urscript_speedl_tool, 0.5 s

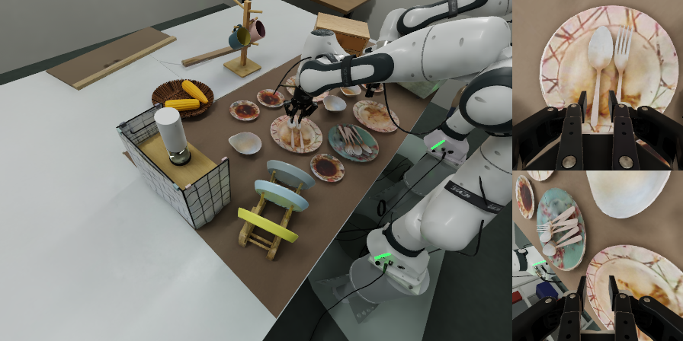R 605 606 916, -13 78 -61, 18 62 76, 30. L 240 636 728, 2 100 0, 100 -2 5, 30. Camera 723, 9 81 58, 99 -11 0

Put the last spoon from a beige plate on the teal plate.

speedl(in_tool([-0.003, 0.009, -0.010, 0.04, 0.09, 0.07]), a=5) # right
rq_move(168) # right
speedl(in_tool([0.001, 0.001, 0.027, 0.00, 0.00, 0.01]), a=5) # left
rq_move(169) # left
